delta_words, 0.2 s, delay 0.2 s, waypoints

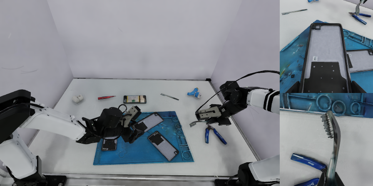R 348 558 430, -29 93 21, -13 -26 96, 14. L -4 560 394, 75 50 43, 53 -7 -84, 73. Camera 656, 1 65 76, 100 -1 0

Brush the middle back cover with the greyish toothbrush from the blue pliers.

R right 38 down 58 near 41 tipnear 16 cw 7 tipleft 4 close 14 L left 17 down 21 near 10 ccw 19 tipleft 2 close 10
